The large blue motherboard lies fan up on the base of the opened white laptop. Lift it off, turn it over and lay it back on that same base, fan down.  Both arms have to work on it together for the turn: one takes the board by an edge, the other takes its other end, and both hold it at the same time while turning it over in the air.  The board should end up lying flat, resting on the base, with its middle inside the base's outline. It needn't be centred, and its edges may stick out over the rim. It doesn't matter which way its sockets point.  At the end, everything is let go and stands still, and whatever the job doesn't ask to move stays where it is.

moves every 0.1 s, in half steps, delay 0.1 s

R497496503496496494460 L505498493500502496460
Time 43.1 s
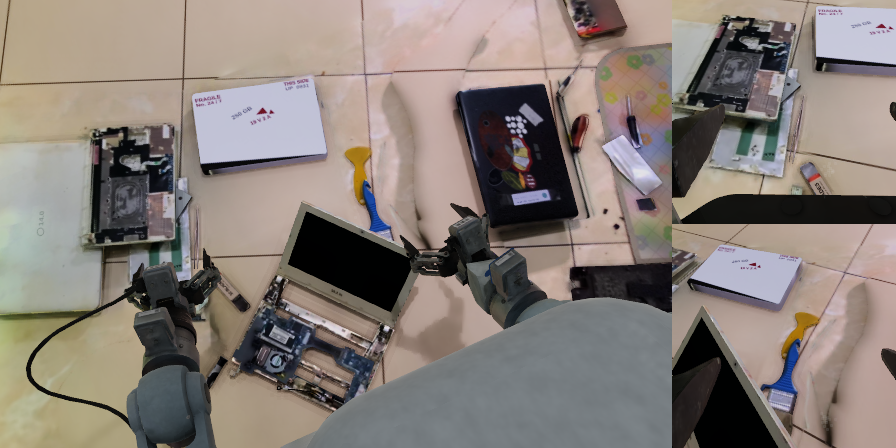C575 R535742317455557569585502553101e619668195 L431745303481561577597499524102e471690157

R493492506491492490460 L508498486497504492460
R486480508489486485460 L509496476496508488460e457482477
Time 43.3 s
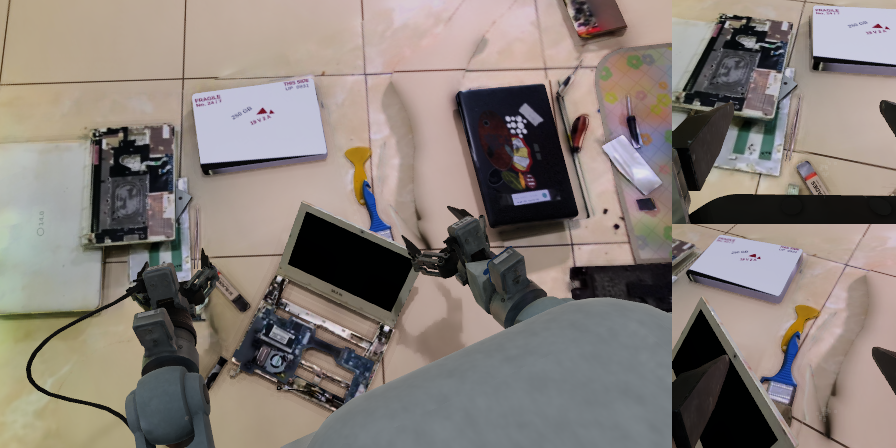C575 R535743316456562565583501555073e620669197 L432745301484562577597497523072e469689156

R482480502486484482477e533520560 L513492473495510485463e446476473
R474484490486482482489e532524568 L513494466493510484475
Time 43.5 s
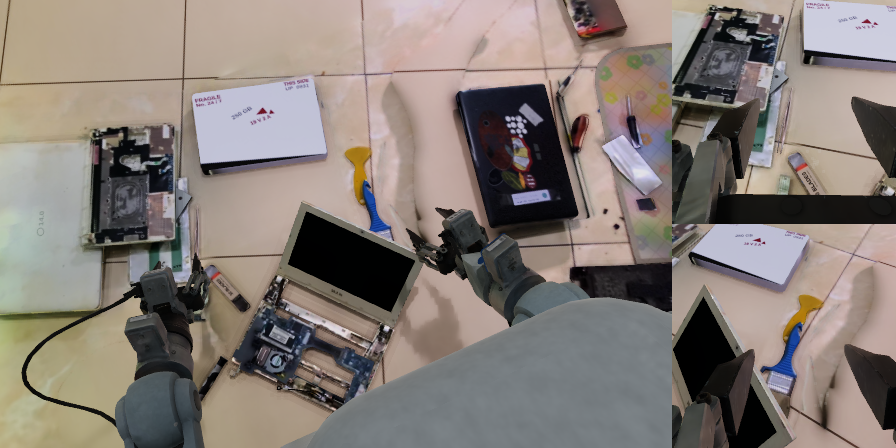C575 R534742316458569559580498560054e623670202 L434745299491564576598491519048e465687153

R468492477485478479500 L519492469495510481487
R465502463481478478500 L515494467494510483500
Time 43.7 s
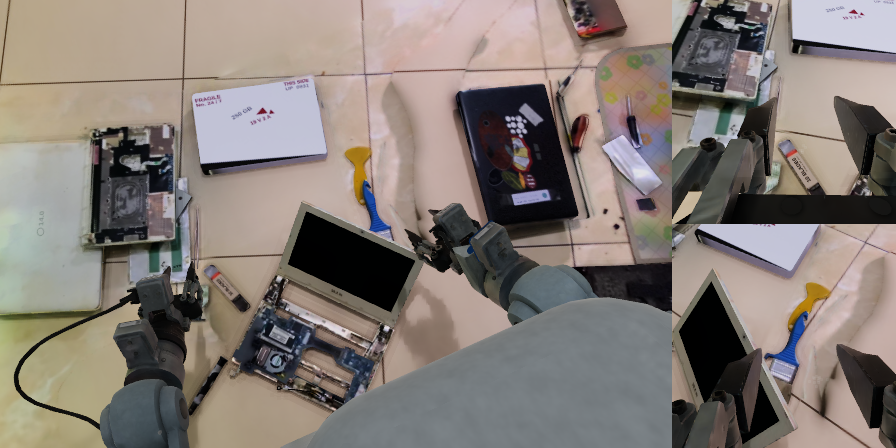C575 R531742313459576551576498565050e630671217 L436744296498566575597484516036e462685151

R464508454484476475500e599450798 L513492466494510483500e446468475
R469520441483476472500e537458765 L514492469494510483500e438464476
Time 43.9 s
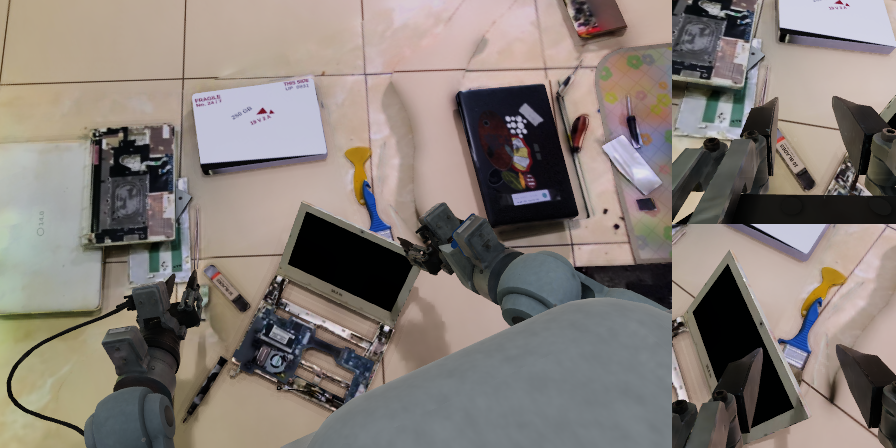C575 R528743308462582543572497570050e639668241 L438743293506567574596477513036e458682149

R473524438484476475500e486476713 L510496468492510486500
R475514460491484486500 L511496478495508490500
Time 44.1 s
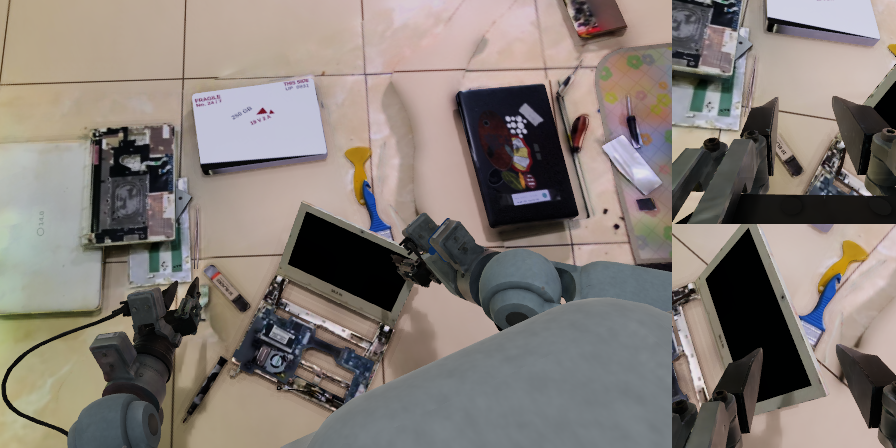C575 R526746301467588534565495575050e640665262 L439743289512569572596472510036e453679147

R475518465492486486500 L510496480497506490500e454468486
R475530449488486482500e444510607 L513496477497508486500e440460483
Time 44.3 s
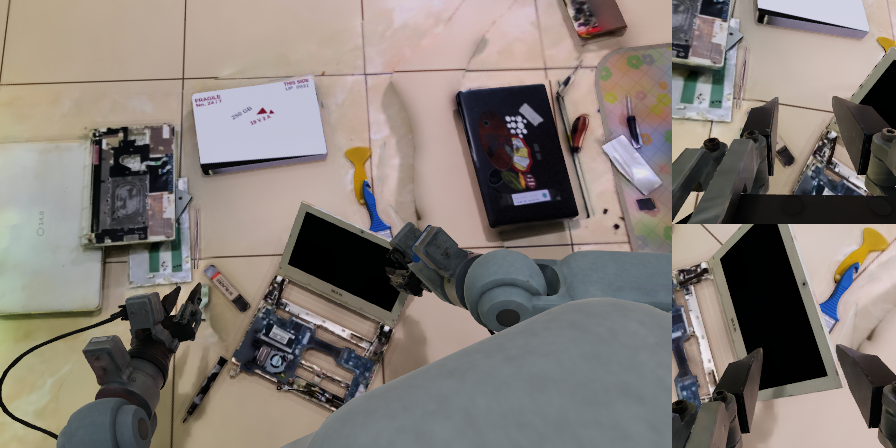C575 R524748297470591529562495578050e636665274 L440742288516568571595469508036e449677146

R472526455489486485500 L510502474495508490500
R475528460491486486500 L509502476495506490500
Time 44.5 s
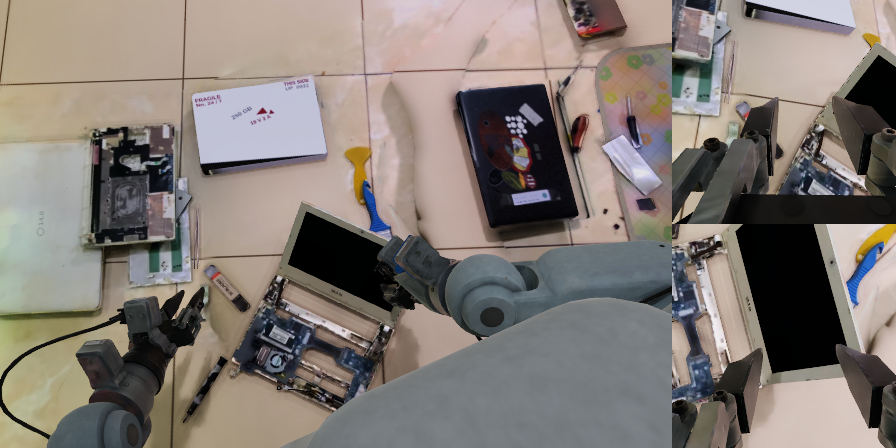C575 R521751292474594524558495581050e630667283 L442742286521569570593465506036e445674145

R476536450487484484500e429514578 L512498475494506487500e445460492
R475536454489484485500e427512572 L508498475494506487500e433450495
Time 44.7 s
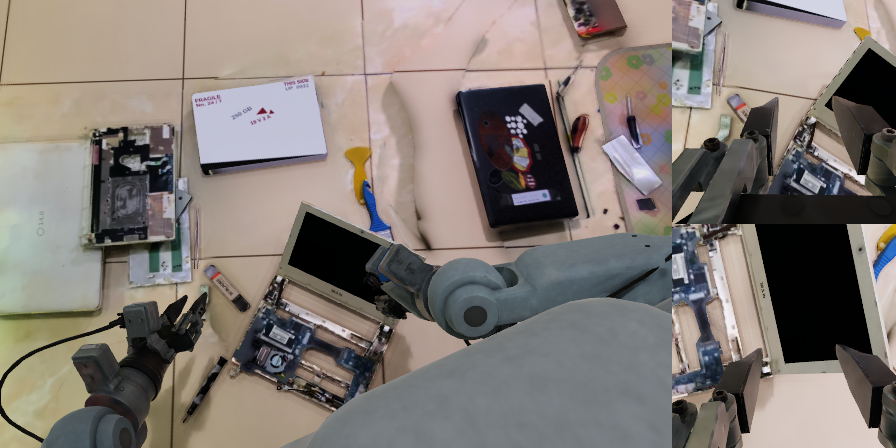C575 R519755286479596517553497585050e624669290 L443741284527568568591460505036e440670144

R477538461491486486500 L508502475495508490500
R477544455489486483500 L515502473494508487500
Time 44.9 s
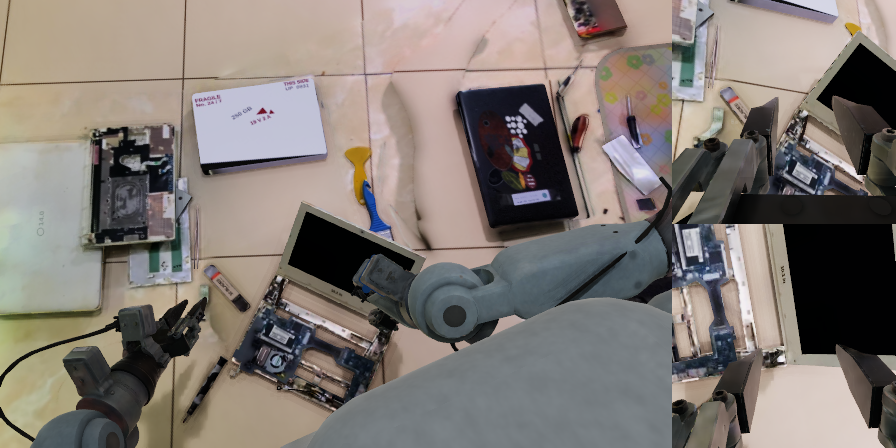C575 R517758281483598512549498587050e616671296 L444741281531568566590456502036e435666143

R480542458489488483500e415512553 L509500476494508489500e448456501
R478546462492490488500e427512538 L508498475496508488500e436446505
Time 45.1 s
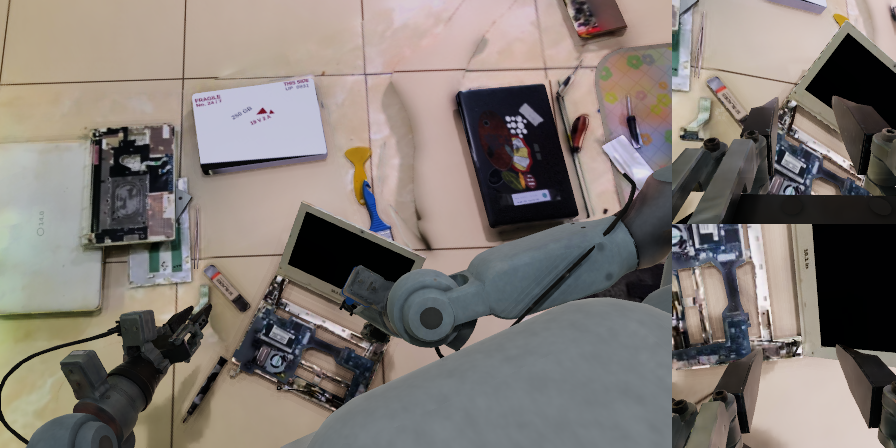C575 R514762275489599506545500590050e608672300 L446740279536567565588452501036e430662144

R481550467497494492500 L511502472494508487500
R484552459496496494500 L514506469492508486500
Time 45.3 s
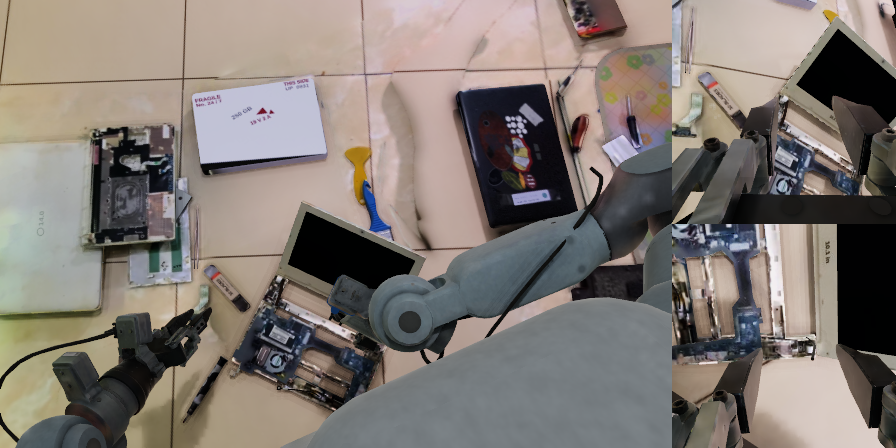C575 R512767272491599505542500591050e602675302 L447740277541566562585448499036e426658144

R484558459e448518508 L513500473494508487500e451452511
R485564462e446512511 L511498472494508487500e440442517
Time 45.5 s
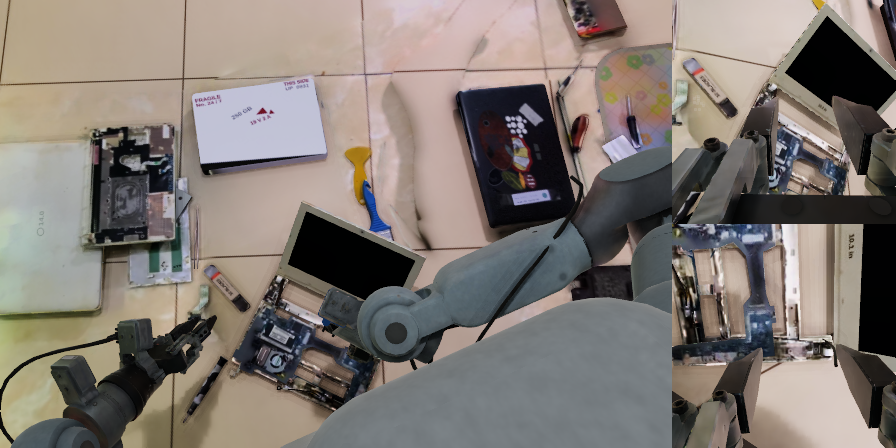C575 R510773267492600503542501591050e597677303 L448739275546565561582443498036e421654145

R487562472 L512502468492508486500
R495538485 L508504479495504492500
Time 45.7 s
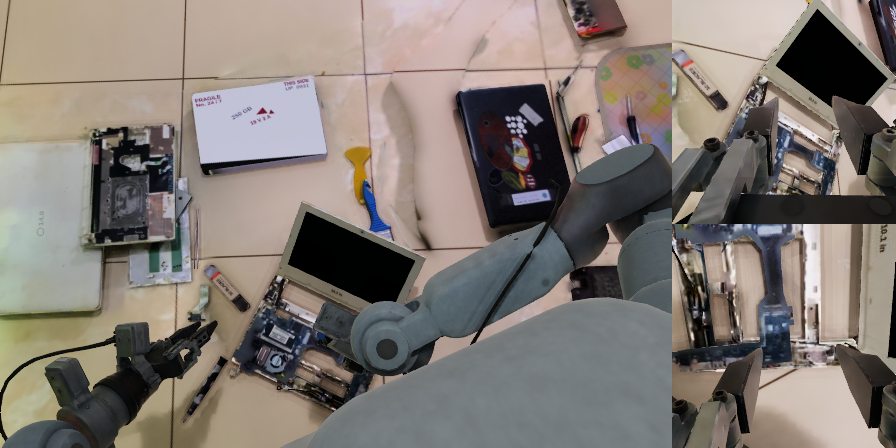C575 R508779265492600504541500591050e593679303 L450739272551564558580439496036e417650146

R498534489e468496516 L505504482497504492500e466466517
R495538490e459492523 L509500482497506490500e457458522
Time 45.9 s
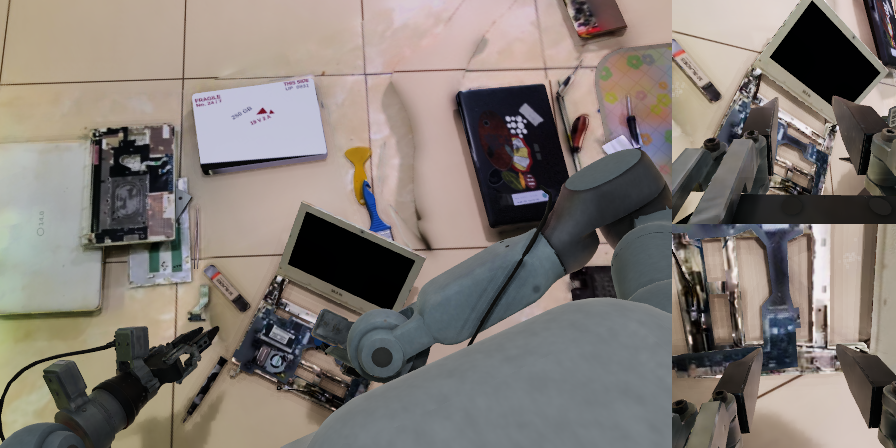C575 R508782262492600503542501591050e590679304 L450739271554562557578437496036e414647148

R495538496 L506504479496506494500
R498532499 L509502482497504492500
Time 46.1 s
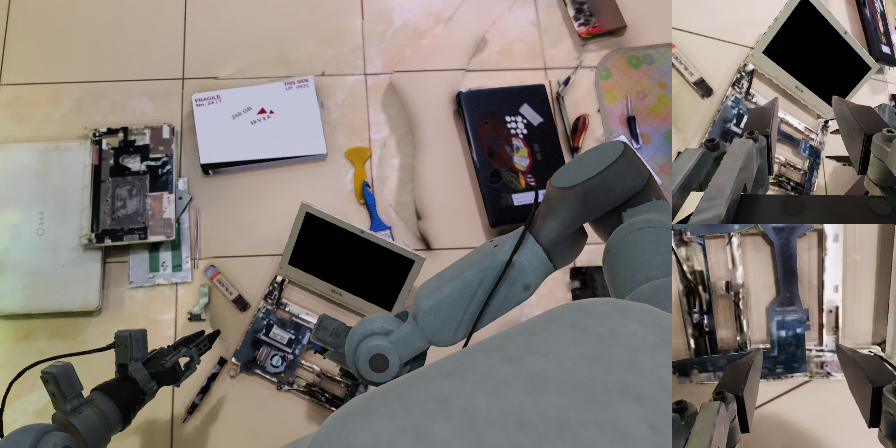C575 R508785262492600503541500591050e587679305 L451739269556562555576436495036e411645149

R497524497 L507500488498502495500e476476517
R500520496e472490517 L502502490497502497500e473472520
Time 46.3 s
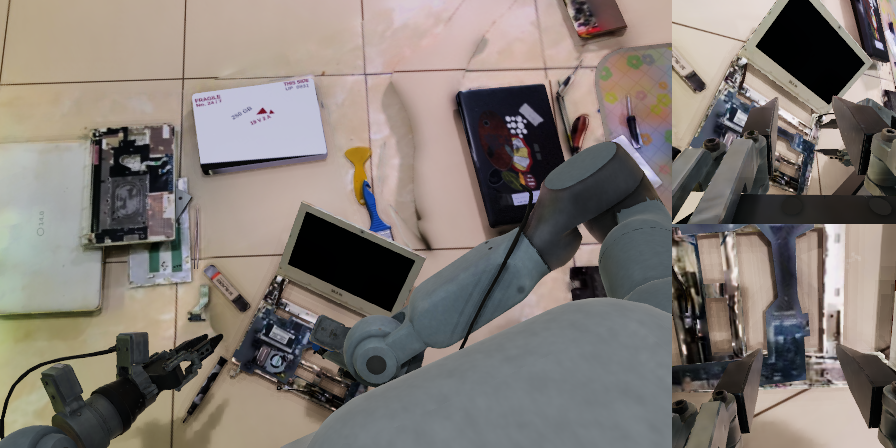C575 R507788262492600504541500591050e585679305 L451738268558561554575434495036e410642150

R500518496e468486522 L502504488497504497500
R497514507 L504502491
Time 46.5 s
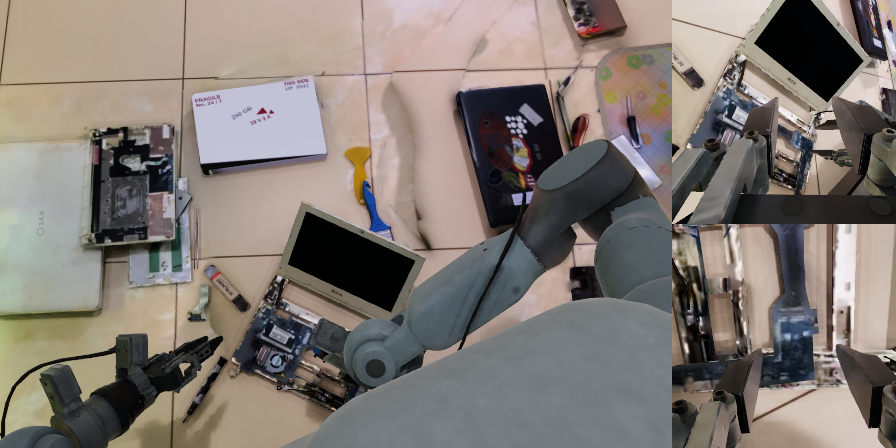C575 R507790261492600503542500591050e583678306 L452739267560561553574433494036e408641151

R500516504 L502500494499502497500
R499516502 L504498495498502495500e481482516
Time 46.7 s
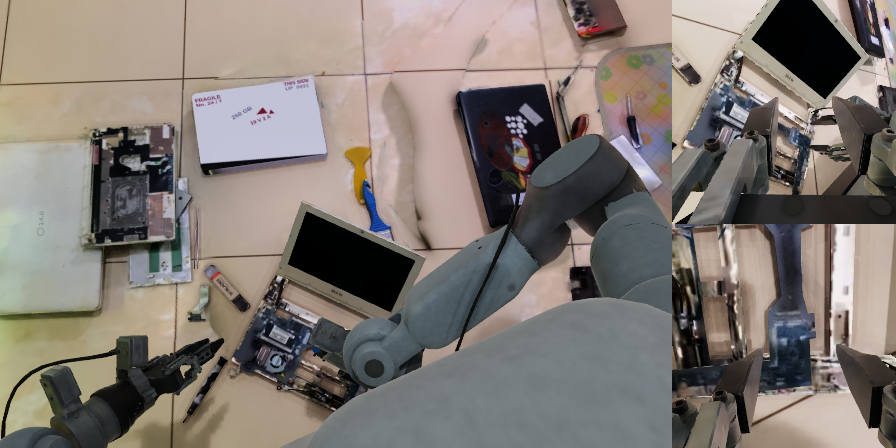C575 R507791262493600503541500591050e582678307 L452739266560560552573432494036e407640152

R497514501e479494511 L502500494e480480518
R499508497e480492512 L500502496
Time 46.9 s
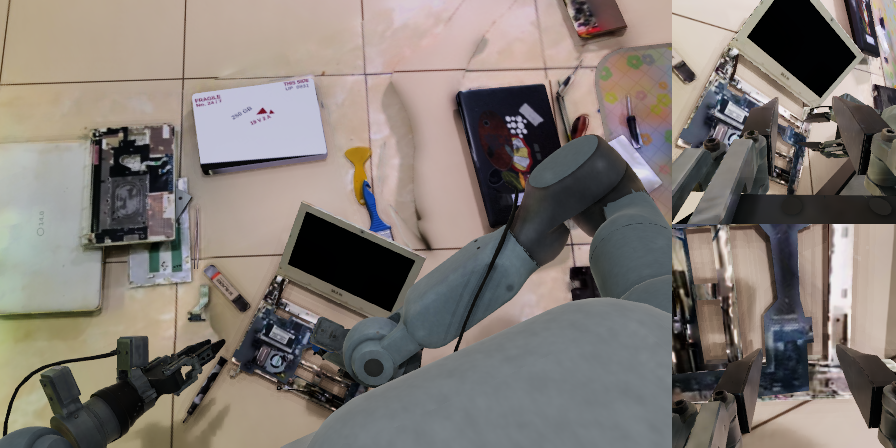C575 R508793261493600503542500591050e580678307 L452738266561560552572431494036e406639153

R499502504
hold
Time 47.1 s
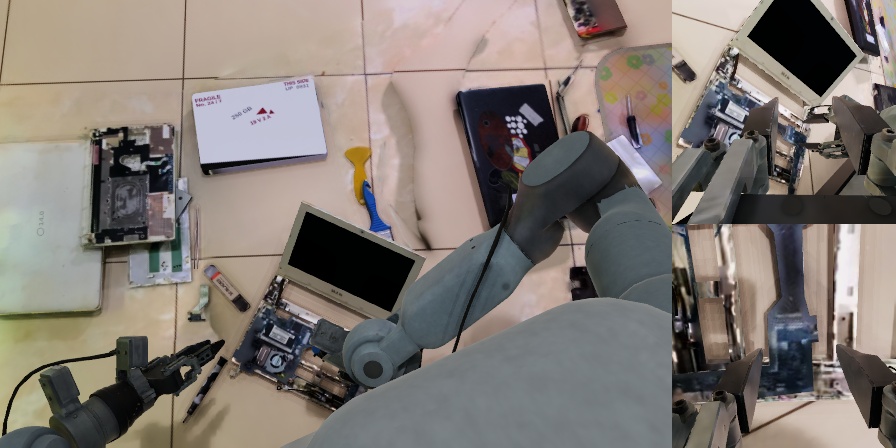C575 R507793262493600503541500591050e579677308 L452739266561560552572431494036e405638154

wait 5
R494504498
R491508496
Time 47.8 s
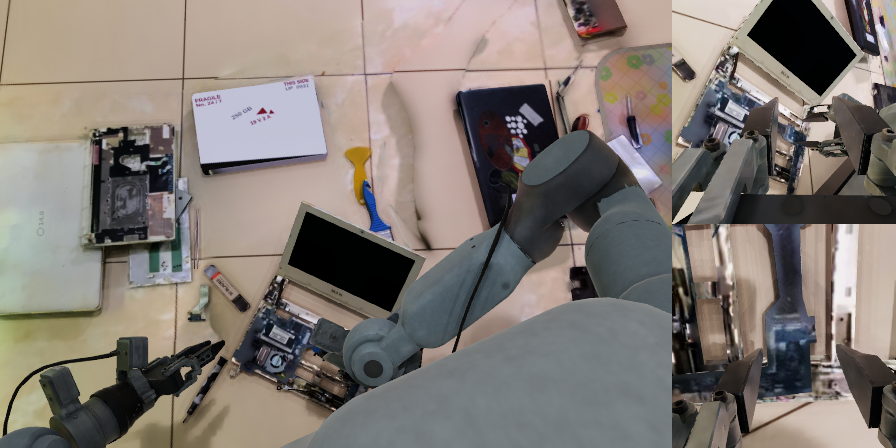C575 R507793262493600503541500591050e578677308 L453739266561560552572431494036e405638154

R493506497
R495508496
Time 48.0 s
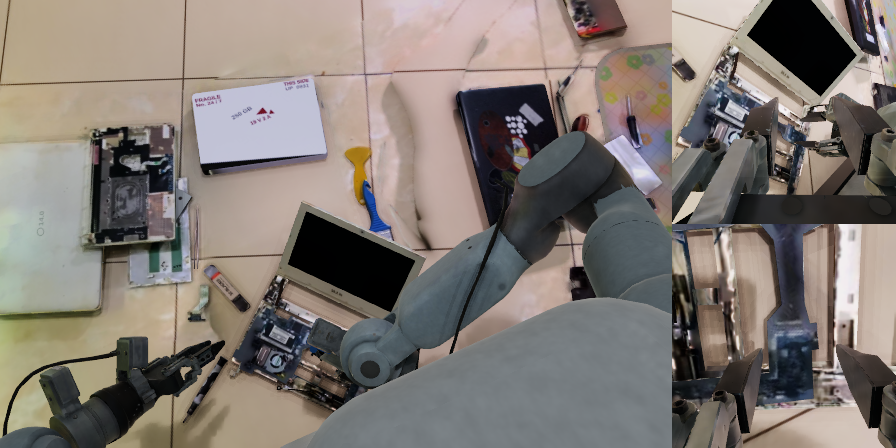C575 R506794262492600504541500591050e578678308 L453739266561560552572431494036e405638154

R494510493e480500503
R496506494e481498505
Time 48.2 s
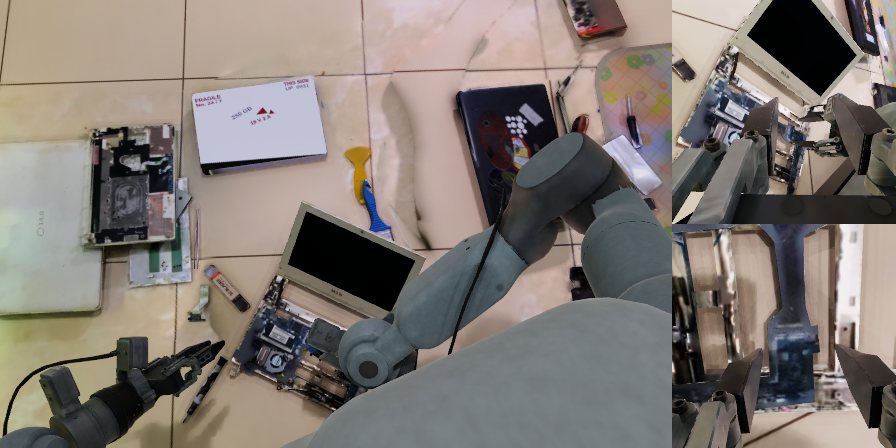C575 R505795261492600503542500591050e576678308 L453739266561560552572431494036e405638154

R494506498
R492510499
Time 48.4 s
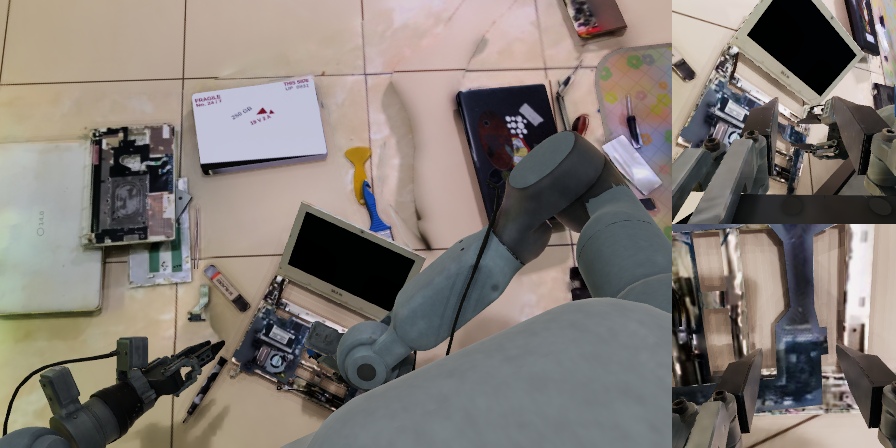C575 R505795261492600504541500591050e575678308 L453739266561560552572431494036e405638154

R495506496
R500508496
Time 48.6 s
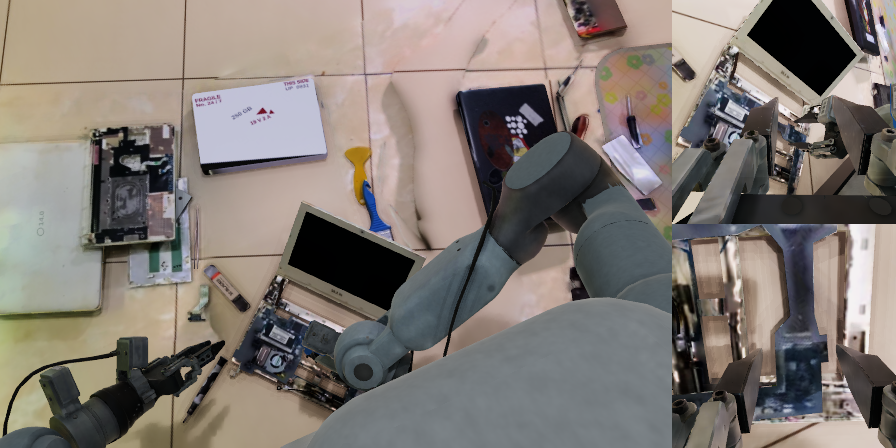C575 R504796261492600504541500591050e574678308 L453739266561560552572431494036e405638154

R500512496
R499516497
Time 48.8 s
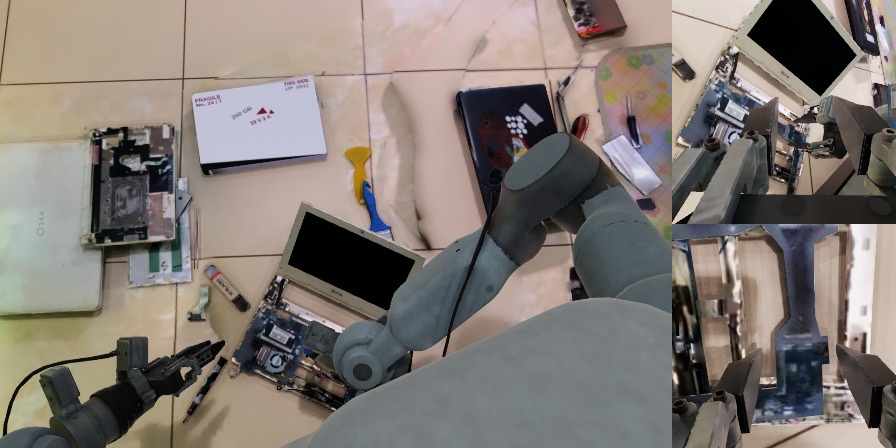C575 R504797261492600504541500591050e574678308 L453739266561560552572431494036e405638154

R501516498
R501516498
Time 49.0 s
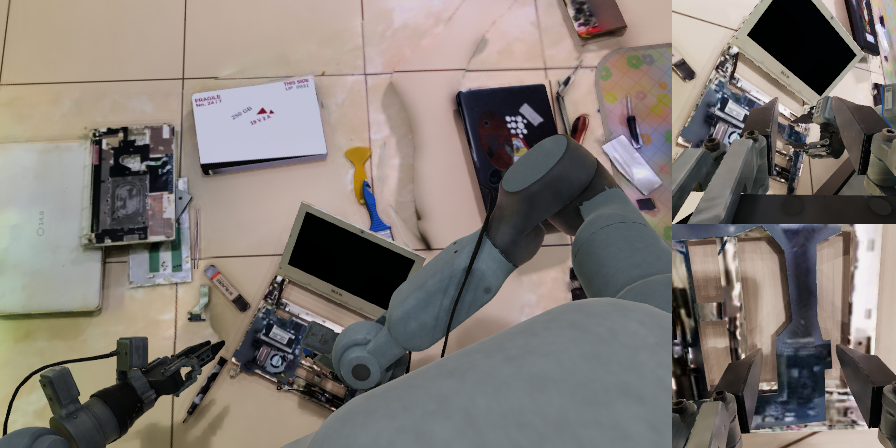C575 R503799262492600504541500591050e573679307 L453739266561560552572431494036e405638154

R500516496
R501510496500500500460
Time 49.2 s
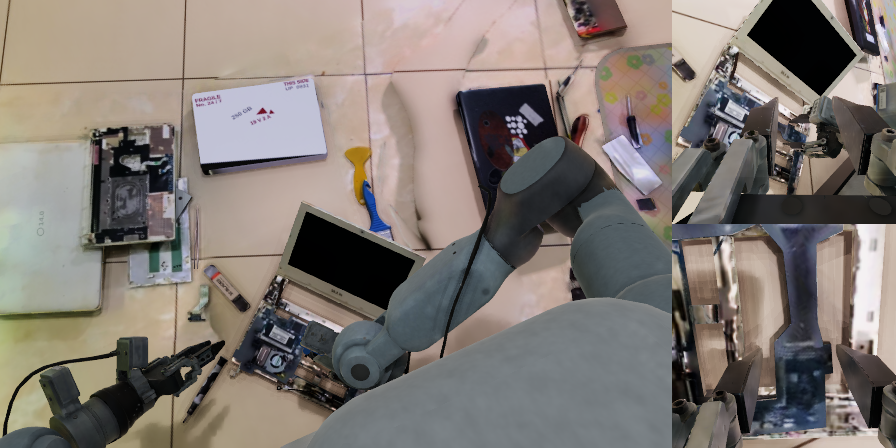C575 R503800262492600504541500591050e573679307 L453739266561560552572431494036e405638154

R501504496498500499460
R501502496498500499460
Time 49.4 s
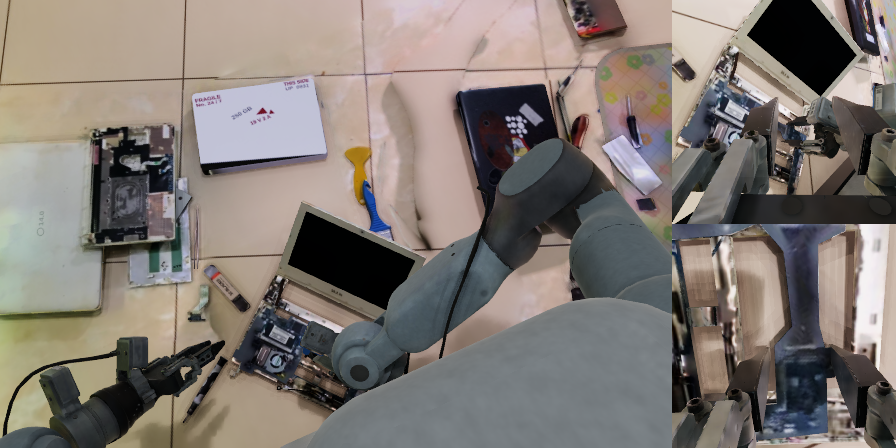C575 R503800262492600504541500591032e572679307 L453739266561560552572431494036e405638154

R501502496498500499468
R501500496500500500468
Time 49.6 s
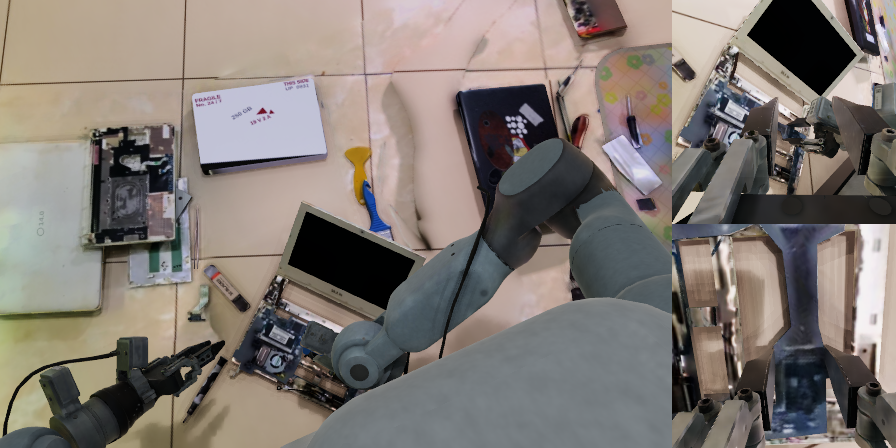C575 R503800262492600504541500591033e572679307 L453739266561560552572431494036e405638154

R500500500500500500468
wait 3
R500478500 L502500501500502496500
R500454500 L504500501497504490500
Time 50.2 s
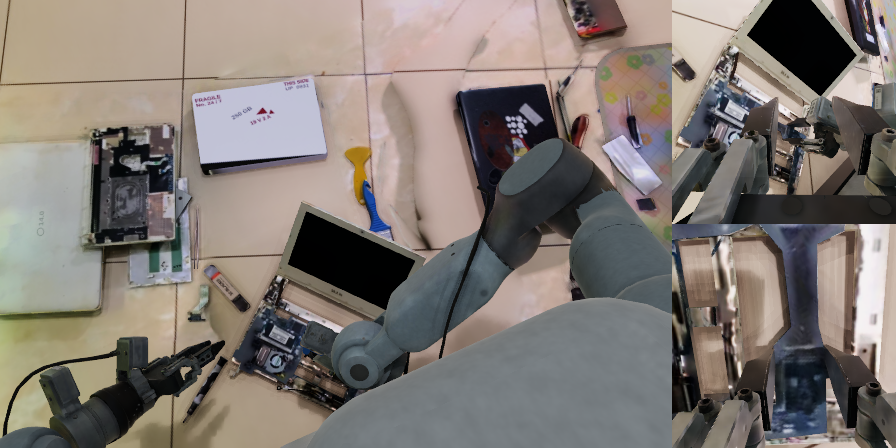C575 R504799261493600503542500591033e573679307 L453739265563559551571430494036e405638154

R496432505 L500500504495506490500
R493424506 L500498506496508488500e486514525
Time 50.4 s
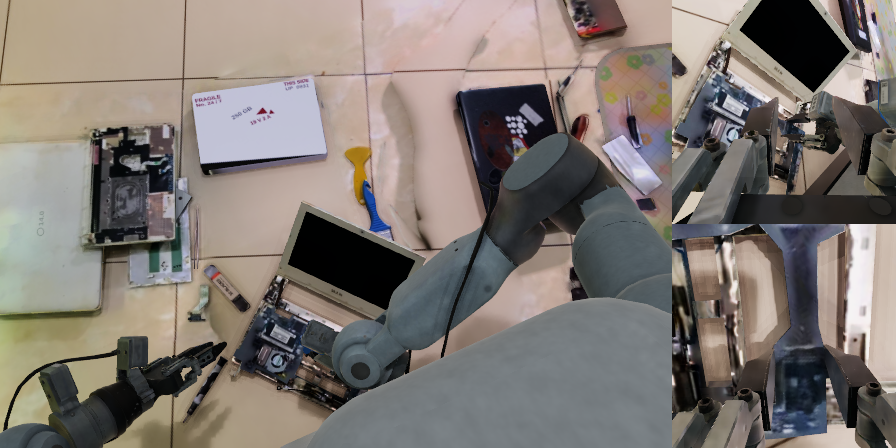C575 R504793262493600504542500591033e574677309 L454738265567557548568427494036e404640156

R493430506 L500500506498506489500e485510527
R495430509499494502490 L498502506496506488500
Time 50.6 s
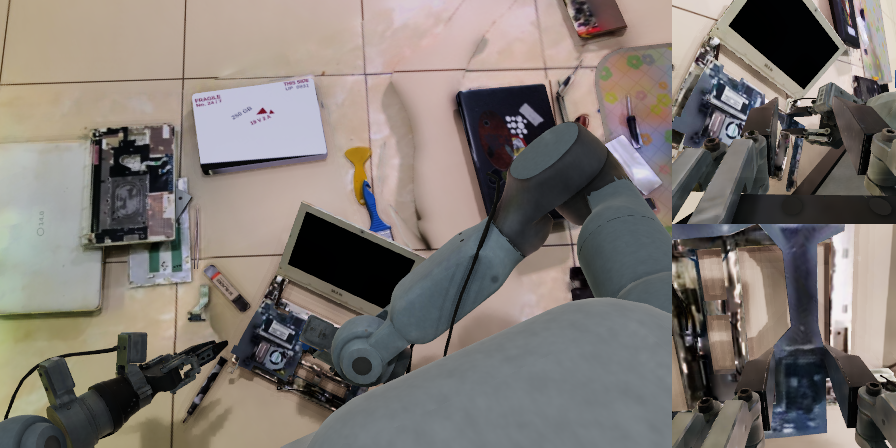C575 R504786263493600504542499591033e576674311 L454738266570554546564423492036e403641158

R495426513499486502490 L500498504495508485500
R495442513499488502490 L497498507497506490500
